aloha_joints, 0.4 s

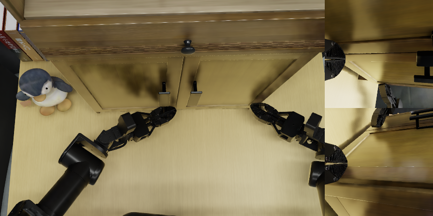R joints -6 -36 16 -46 -33 -36 64, 416 -296 136, 55 80 -26, 82 -57 -1, 0. L joints -9 23 -42 -70 16 -17 -29, 409 -31 122, 43 -87 -25, -89 -45 2, 0. Camera 164 4 1199, 23 0 -97, -1 -100 0
[-0.160, 0.402, -0.726, -1.228, 0.274, -0.298, -0.511, 0.00, -0.105, -0.626, 0.286, -0.803, -0.569, -0.631, 1.110, 0.00]

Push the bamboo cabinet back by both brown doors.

[-0.177, 0.392, -0.710, -1.231, 0.280, -0.290, -0.492, 0.00, -0.147, -0.616, 0.289, -0.770, -0.564, -0.630, 1.123, 0.00]
